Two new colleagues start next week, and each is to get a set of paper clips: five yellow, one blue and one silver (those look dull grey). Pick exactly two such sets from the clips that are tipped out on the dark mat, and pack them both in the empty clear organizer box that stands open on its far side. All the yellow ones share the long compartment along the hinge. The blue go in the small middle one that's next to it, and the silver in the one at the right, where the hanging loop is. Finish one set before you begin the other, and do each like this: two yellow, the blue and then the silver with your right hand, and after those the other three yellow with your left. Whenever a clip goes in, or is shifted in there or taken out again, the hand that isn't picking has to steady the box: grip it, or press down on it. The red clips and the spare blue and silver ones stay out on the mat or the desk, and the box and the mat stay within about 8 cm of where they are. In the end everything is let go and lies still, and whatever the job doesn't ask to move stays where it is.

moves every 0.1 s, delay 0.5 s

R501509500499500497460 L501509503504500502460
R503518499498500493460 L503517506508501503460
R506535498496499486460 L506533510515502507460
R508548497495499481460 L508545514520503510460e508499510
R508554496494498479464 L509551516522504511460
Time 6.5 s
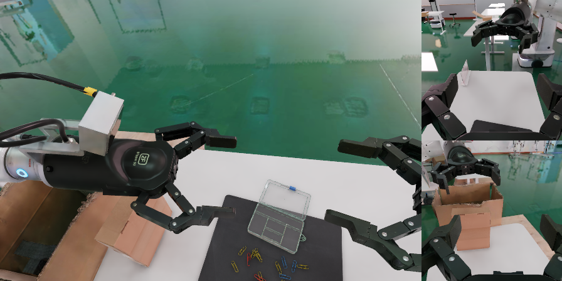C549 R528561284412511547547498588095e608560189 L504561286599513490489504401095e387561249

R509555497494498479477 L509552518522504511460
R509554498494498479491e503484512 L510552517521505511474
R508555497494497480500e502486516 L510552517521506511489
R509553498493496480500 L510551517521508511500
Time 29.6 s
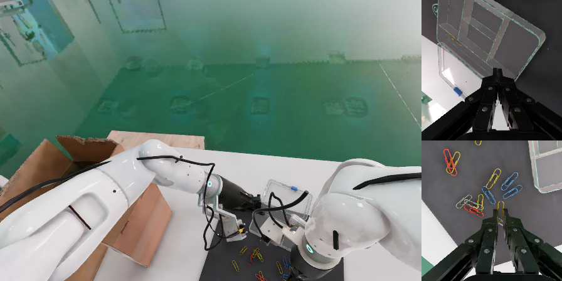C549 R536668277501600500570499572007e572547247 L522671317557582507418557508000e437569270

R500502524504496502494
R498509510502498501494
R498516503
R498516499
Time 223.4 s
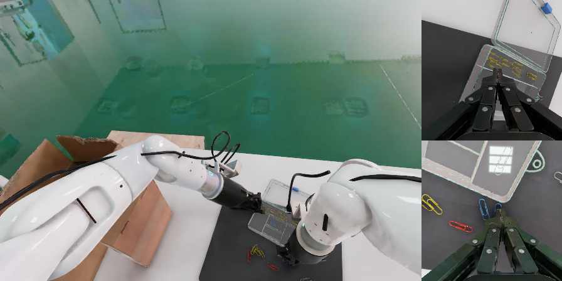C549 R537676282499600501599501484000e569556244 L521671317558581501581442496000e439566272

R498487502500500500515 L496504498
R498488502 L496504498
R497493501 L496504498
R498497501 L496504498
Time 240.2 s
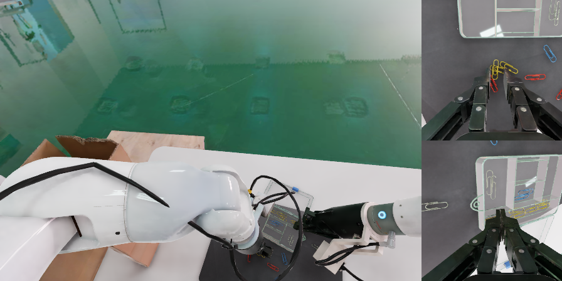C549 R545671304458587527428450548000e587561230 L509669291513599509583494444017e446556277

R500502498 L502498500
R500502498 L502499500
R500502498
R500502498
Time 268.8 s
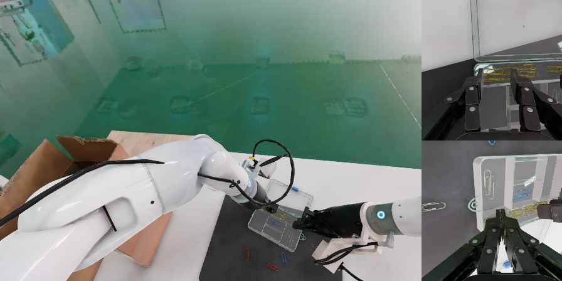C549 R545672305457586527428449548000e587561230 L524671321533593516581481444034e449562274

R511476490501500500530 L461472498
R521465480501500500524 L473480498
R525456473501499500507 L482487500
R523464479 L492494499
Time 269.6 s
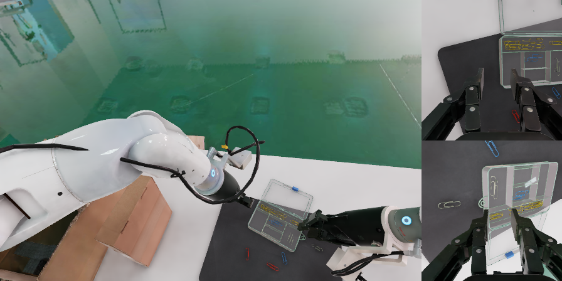C549 R550661297457587526428450548029e597556223 L506654318533593516581481444034e427554277

R499496503
R499496503
R498496503
R499497502
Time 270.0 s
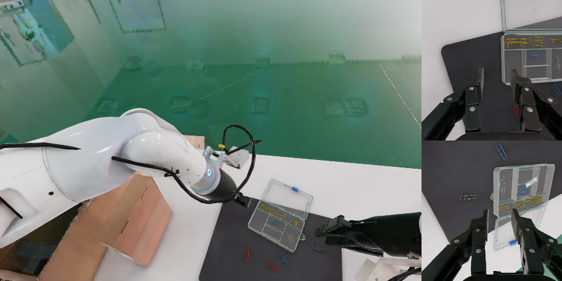C549 R555654291458587526427451548029e603550216 L504653318533593516581481444034e425553277

R499498501
hold
hold
hold
hold
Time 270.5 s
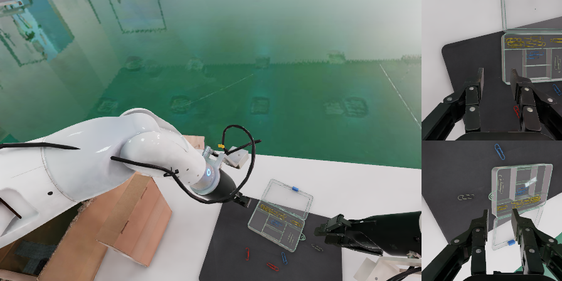C549 R555653291458587526427450547029e603550216 L504653318532593516581481444034e425553277

hold
hold
hold
hold
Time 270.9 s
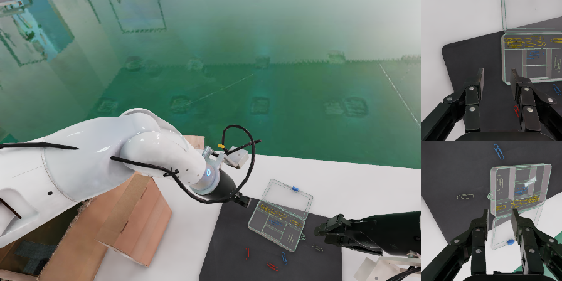C549 R555653291458587526427450547029e603550216 L504653318532593516581481444034e425553277

hold
hold
hold
hold
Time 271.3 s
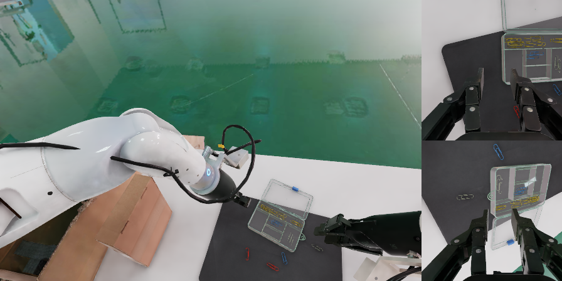C549 R554653291458587526427450547029e603550216 L504653318532593516581481444034e425553277

hold
hold
hold
hold
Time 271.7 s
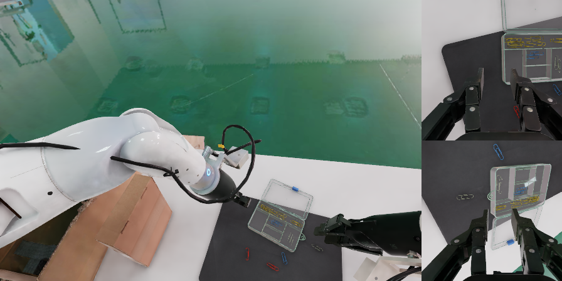C549 R554653291458587526427450547029e603550216 L504653318532593516581481444034e425553277

done
